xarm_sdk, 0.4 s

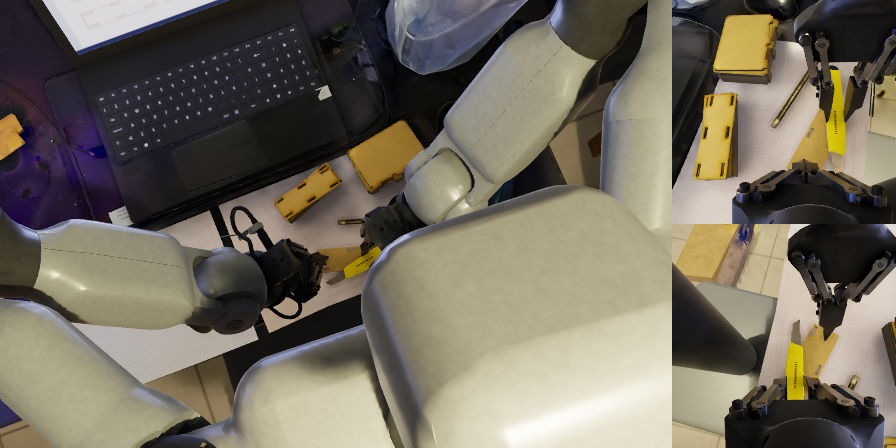R 197 -39 27, -9 30 -95, 96 28 0, 20. L 219 23 18, 13 -49 -86, -97 -26 0, 0. Camera 66 57 1283, 15 -5 -99, -31 -95 0
right.set_servo_cartesian([196.6, -38.9, 27.1, -180.0, -18.2, 106.3])
right.set_gripper_position(191)
left.set_servo_cartesian([219.0, 23.3, 18.2, 179.9, -30.3, -75.1])
left.set_gripper_position(0)

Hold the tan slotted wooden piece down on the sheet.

right.set_servo_cartesian([196.9, -37.6, 27.8, -180.0, -18.2, 106.4])
right.set_gripper_position(93)
left.set_servo_cartesian([218.9, 23.5, 11.1, 180.0, -30.3, -75.2])
